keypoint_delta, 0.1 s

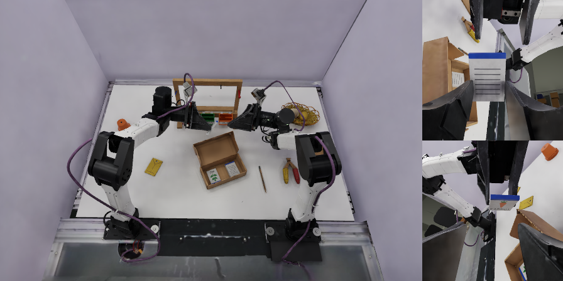R 86 743 500, -99 -11 12, -2 81 59, 66. L -7 762 497, 99 12 -3, 8 -84 -54, 43. Camera 974, 1 87 50, 100 -1 0

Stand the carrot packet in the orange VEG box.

R500500500500496497500504503 L501487503497501495504479487
